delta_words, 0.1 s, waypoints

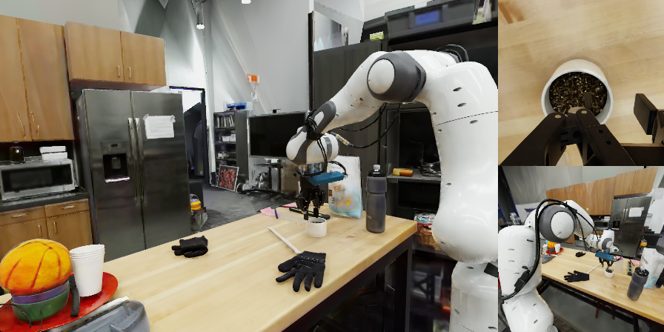R 223 349 1062, 2 100 -1, -88 2 -48, 44. Camera 432, -1 14 99, 100 4 0

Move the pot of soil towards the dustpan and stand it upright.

R left 6 down 34 away 10 tipleft 1 close 1
